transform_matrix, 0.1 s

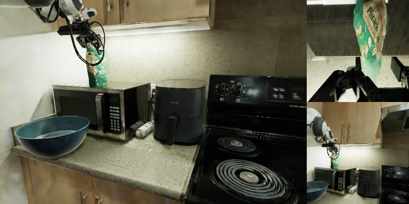R 752 347 454, 55 1 -83, -1 100 1, 52. Camera -19 -323 406, 89 39 -22, 40 -92 0
matrix: -0.834 -0.010 0.551 0.752 -0.005 1.000 0.010 0.347 -0.551 0.006 -0.834 0.454; gripper: 0.052

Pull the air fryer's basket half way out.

matrix: -0.831 -0.003 0.556 0.750 -0.004 1.000 0.000 0.344 -0.556 -0.002 -0.831 0.457
